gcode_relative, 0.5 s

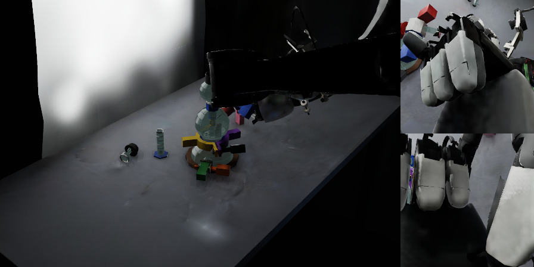R 476 -159 69, 57 -36 -74, -39 -91 14, 30, tips 43 102 69, 46 45 74, 27 74 5, 40 74 -9, 51 73 -27. L 361 20 221, 59 60 -54, 40 -80 -46, 29, tips 36 -101 69, 35 -45 71, 12 -75 5, 24 -76 -10, 38 -77 -26. Camera -248 942 737, 56 -66 -51, -76 -65 0

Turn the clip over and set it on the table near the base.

T1 G91 G1 X-40.9 Y21.5 Z-18.6 A-1.2 B1.0 C4.4 S35.7
T2 G91 G1 X0.0 Y0.0 Z0.0 A0.0 B0.0 C0.0 S34.8
